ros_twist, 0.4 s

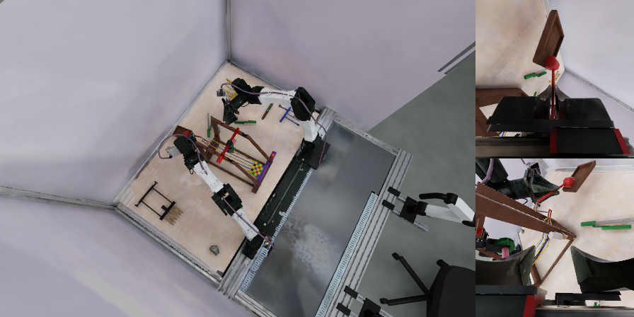R 473 -123 173, 36 87 -34, 53 -49 -69, 79. L 588 39 142, 65 -47 -59, 54 -25 80, 6. Camera 128 300 1298, 15 -24 -96, -84 -54 1

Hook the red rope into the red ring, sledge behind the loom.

right_twist: {linear: {x: 0.000, y: 0.000, z: 0.000}, angular: {x: 0.00, y: 0.00, z: 0.00}}
right_gripper: {position: 0.080}
left_twist: {linear: {x: -0.001, y: 0.000, z: 0.000}, angular: {x: 0.00, y: 0.00, z: 0.00}}
left_gripper: {position: 0.000}
